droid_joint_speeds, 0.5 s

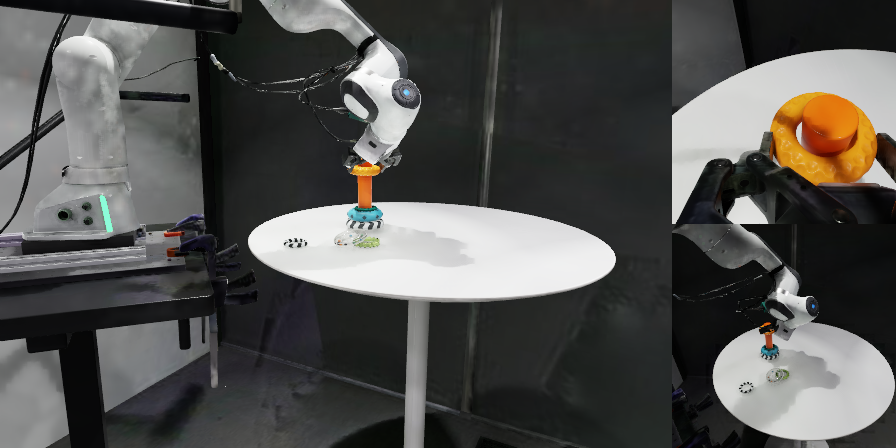R joints -4 37 -4 -101 66 111 47, 644 108 165, 6 82 -57, 100 -9 -2, 85. Camera 119 -1203 345, 31 92 -23, 95 -32 0

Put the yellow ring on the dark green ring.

[0.00, 0.16, 0.02, 0.06, 0.05, 0.07, -0.10, 0.48]
